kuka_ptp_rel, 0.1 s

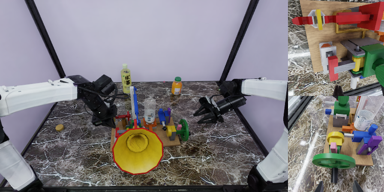R joints 5 97 65 -63 -56 -99, 272 -245 136, -8 83 -55, 99 13 5, 39. L joints -41 96 77 -57 13 -48, 243 134 126, 3 -33 -94, 10 -94 33, 0. Camera -171 -6 653, 76 1 -65, 0 -100 -1

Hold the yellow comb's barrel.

R: PTP_REL {A1 -0.13, A2 0.51, A3 -0.93, A4 1.47, A5 0.25, A6 0.29}
R: GRIP(39.8)
